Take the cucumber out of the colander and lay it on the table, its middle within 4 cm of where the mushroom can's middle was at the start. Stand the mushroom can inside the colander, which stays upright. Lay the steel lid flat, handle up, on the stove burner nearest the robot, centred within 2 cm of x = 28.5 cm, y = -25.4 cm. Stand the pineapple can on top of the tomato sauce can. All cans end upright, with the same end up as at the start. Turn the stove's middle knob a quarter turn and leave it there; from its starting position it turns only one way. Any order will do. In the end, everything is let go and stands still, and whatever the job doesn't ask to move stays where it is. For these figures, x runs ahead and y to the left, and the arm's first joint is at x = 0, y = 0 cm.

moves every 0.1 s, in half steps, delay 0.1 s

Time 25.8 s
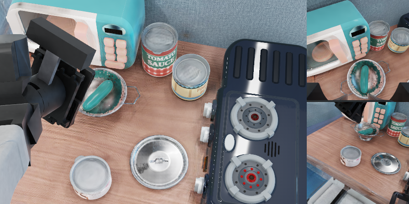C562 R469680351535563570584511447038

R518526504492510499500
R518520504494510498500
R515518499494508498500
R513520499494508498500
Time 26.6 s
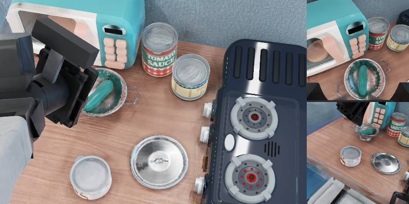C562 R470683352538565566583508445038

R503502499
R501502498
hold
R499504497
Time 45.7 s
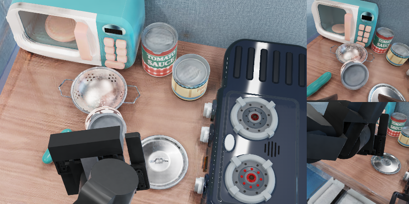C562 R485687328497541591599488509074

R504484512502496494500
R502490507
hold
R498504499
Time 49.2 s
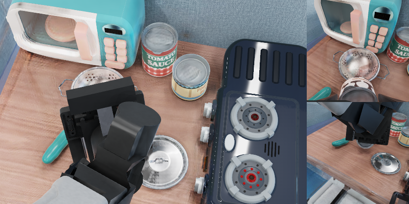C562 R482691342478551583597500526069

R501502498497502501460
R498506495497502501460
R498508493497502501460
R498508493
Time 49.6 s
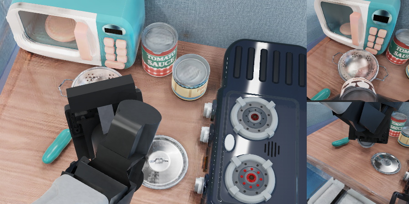C562 R482690342478550584597499526062

R499502485489504500490
R498496476484508498490
R499492468470516495490
R503486463463522490490
R508488467457526490490
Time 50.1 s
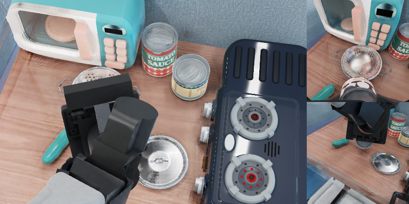C562 R481690340479557580597501525062

R511500464450530490490
R512510462445534492490
R511520459443536493490
R510528457439536496490
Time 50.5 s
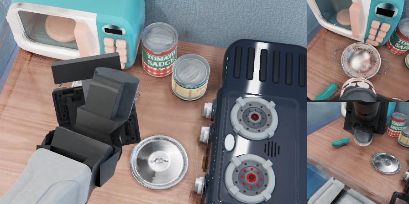C562 R480686339488571569598500518062

R509528454439536496490
R509522454441536497490
R508516456444536496490
R507514458444534496490
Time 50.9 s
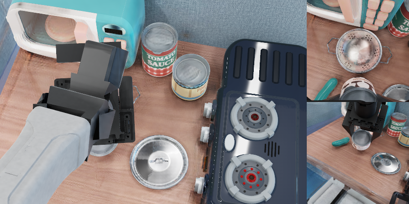C562 R479689337495587549600503506062

R505514457443534498490
R505512459445532499490
R505512459447532499490
R502514460458524499490
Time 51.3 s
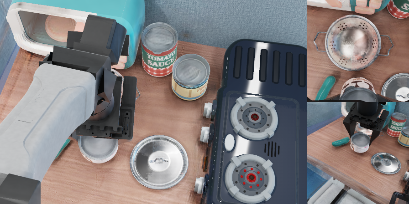C562 R479691335498597526600503494062

R500516466468518499490
R500512470478514496490
R503512482487510495490
R505512493494506493490
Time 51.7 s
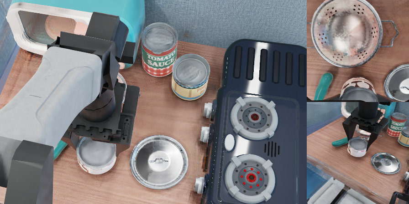C562 R479694331498599512599504487062

R507514498496506494490
R507520498498504493490
R509520499498504493490
R509516499498504493490
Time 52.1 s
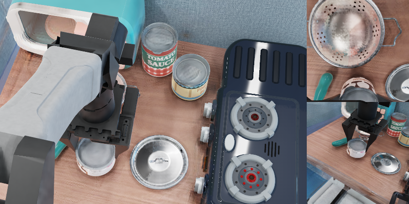C562 R478694331498599511599504487062

R508516496498506495490
R507516494496506494490
R507514494498504495490
R507514494498504495490
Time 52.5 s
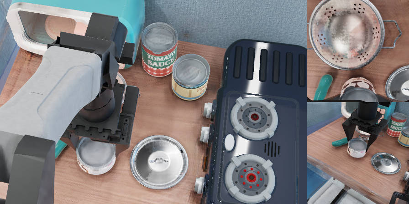C562 R478695332498599511599503487062

R507512494498504495490
R504508495497504497490
R503504497
hold
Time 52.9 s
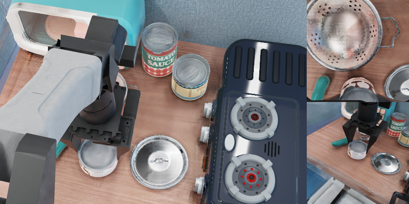C562 R479696331500599511599501485062

hold
hold
hold
R501502498500500500514
R501502498500500500512
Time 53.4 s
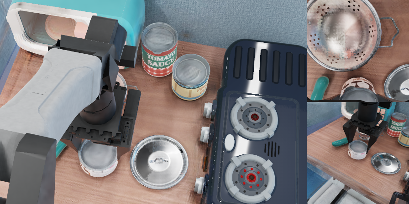C562 R479696331501599511599501485062

R501502498500500500511
hold
R500494504
R500494504
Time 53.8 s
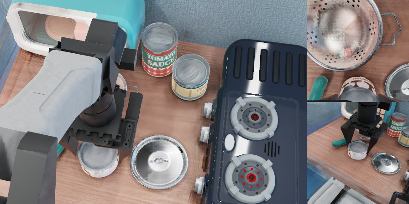C562 R479697330501600509599501485073

R500494504
R500494504
R500492506509500499500
R501490509516500497500
R501486509528500493500
R502478511540500491500
R503474516549500489500
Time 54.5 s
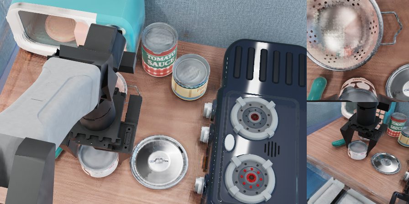C562 R479698330502599514599500485073

R505476526554500488500
R505484526551500489500
R505486526548500490500
R503486525540500491500
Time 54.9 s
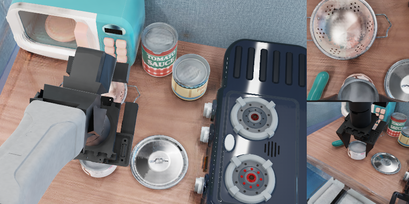C562 R479697329506594535599499485073

R503482525533500493500
R503480525523500496500
R504484518516500497500
R502486511511500498500
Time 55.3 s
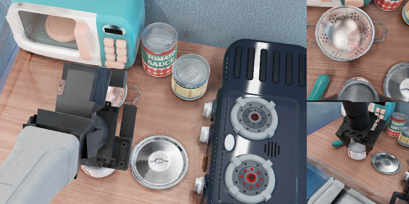C562 R479697331509589546599498484073

R500488506507500498500
R499490502507500498500
R499490502
R500494500
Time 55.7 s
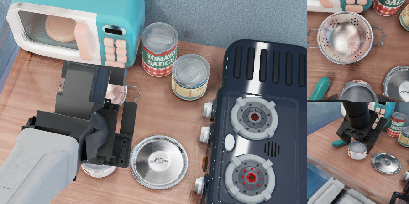C562 R480696332510587549599498484073

hold
hold
hold
hold
R498500499497500501460
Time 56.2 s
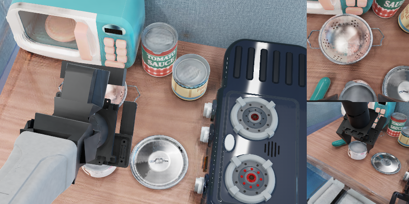C562 R480695332510586550599498484073

R498500499499500502460
R498484499504500500460
R500468500512500496460
R499442508523500496460
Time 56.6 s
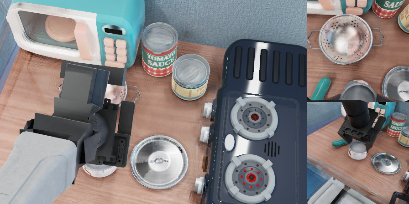C562 R480695332510586551599498484062

R498428516528500493490
R496442544518498496490
R494460566507494498490
R495470581
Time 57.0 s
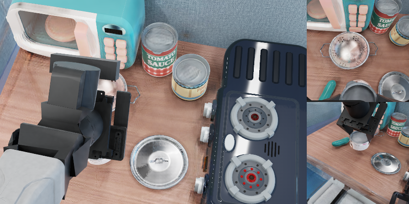C562 R479686335512578561599497485062

R498470591500494500490
R497472588
R498476585497496501490
R496486556
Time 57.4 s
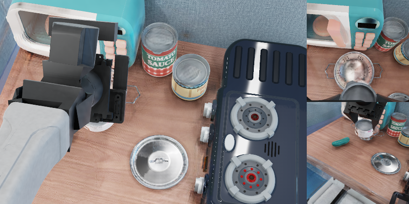C562 R479681349510577562599497488062

R496496544494498500490
R496504535491496501490
R496504539491496501490
R497504537493498502490
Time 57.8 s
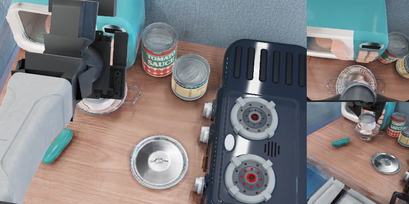C562 R478680356509577563599497489062

R495502530493496502490
R495504524493496502490
R496510518490498503490
R494518511489498502490
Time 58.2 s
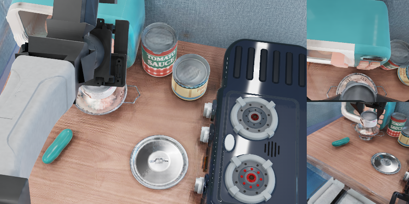C562 R479679361509578563599497490062

R493524506486498503490
R494528504484498503490
R497520503489498502490
R496512505491498501490
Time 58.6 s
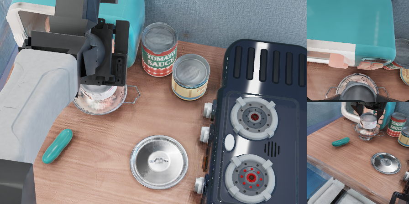C562 R478682361508580560599497490062

R496506505493498502490
R496506505493498502490
R496506505493498502490
R496506505496498500490
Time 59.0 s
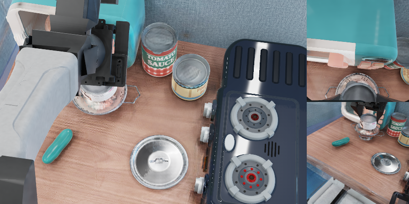C562 R478682361508581559600497490062

R497506503
R496504499
hold
hold
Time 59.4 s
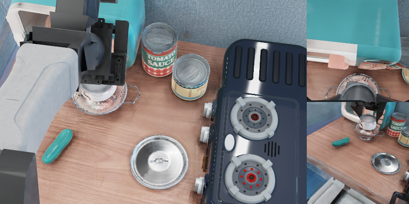C562 R478683362507582557600497491062

hold
hold
R499512502496500500490
R499522502493500502490
R500522500493500502490
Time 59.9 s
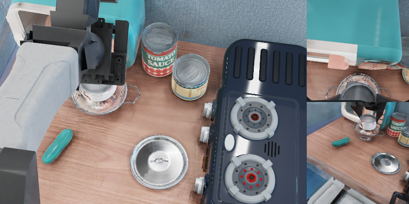C562 R478684362507582556600498491062

R499522497493500502490
R499518497
R500518500496500500490
R500516500
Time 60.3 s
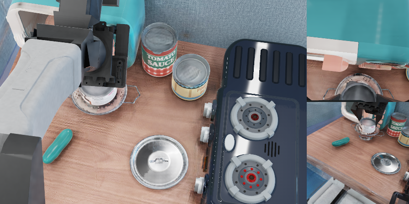C562 R478687362507584553600498491062

R500516500496500500490
R500516500
R500516500496500500490
R499514502
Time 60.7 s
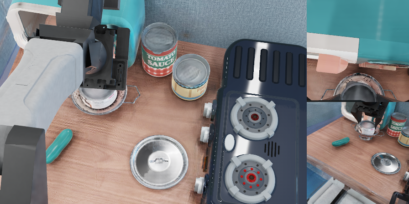C562 R478690362506586551600498491062

R501510503
R502504501
hold
hold
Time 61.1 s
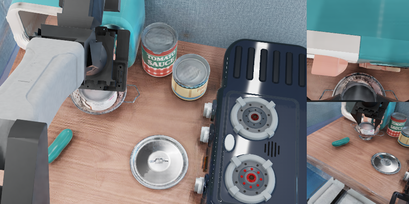C562 R478691362506587550600498491062

hold
R502500501500500500514
R502500501500500500512
R500500500500500500511
hold
